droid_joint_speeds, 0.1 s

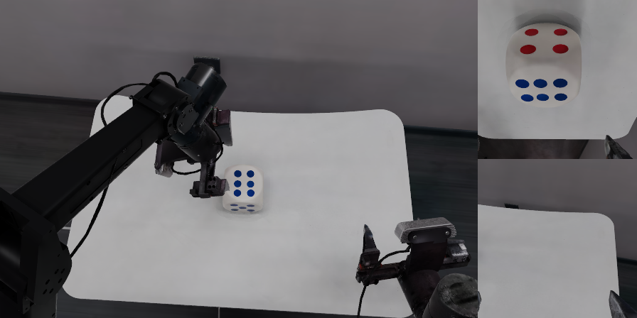R joints 12 30 13 -6 1 -1, 264 -255 196, 89 16 -43, 18 -98 0, 87. L joints -29 120 103 -60 18 -121, 376 30 159, 0 -38 -92, 100 1 0, 86. Camera 80 -4 899, 39 1 -92, 6 -100 1

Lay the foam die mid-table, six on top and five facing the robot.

[0.00, 0.00, 0.00, 0.00, 0.00, 0.00, 0.00, 0.01, 0.04, 0.09, -0.09, 0.00, 0.01, 0.00]
